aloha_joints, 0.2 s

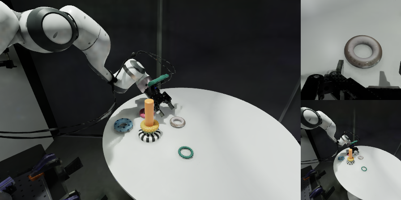R joints 15 56 -8 -78 -52 118 -53, 724 -55 52, 9 -76 -64, -99 -12 0, 87. Camera 193 -485 512, 60 64 -49, 72 -69 -2
[0.261, 0.981, -0.138, -1.363, -0.905, 2.065, -0.928, 1.00]

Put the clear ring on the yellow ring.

[0.251, 0.997, -0.140, -1.340, -0.908, 2.073, -0.942, 1.00]
